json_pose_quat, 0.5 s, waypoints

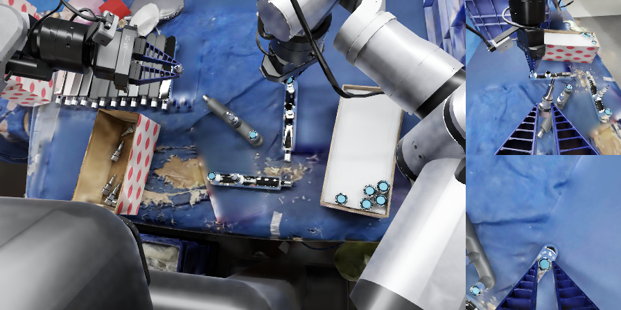R 459 -115 50, 9 25 -96, 53 -83 -17, 22. L 427 85 191, -5 -88 -47, -100 5 1, 20. Camera 143 -204 707, 21 30 -93, 6 -96 -29
{"right": {"position": [0.459, -0.115, 0.050], "rotation": [0.111, -0.954, -0.267, -0.078], "gripper": 0.022}, "left": {"position": [0.427, 0.085, 0.191], "rotation": [0.376, 0.593, -0.620, 0.349], "gripper": 0.020}}

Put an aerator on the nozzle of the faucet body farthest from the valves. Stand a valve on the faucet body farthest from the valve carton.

{"right": {"position": [0.458, -0.115, 0.049], "rotation": [0.111, -0.954, -0.267, -0.079], "gripper": 0.033}, "left": {"rotation": [0.377, 0.593, -0.620, 0.349], "gripper": 0.000}}
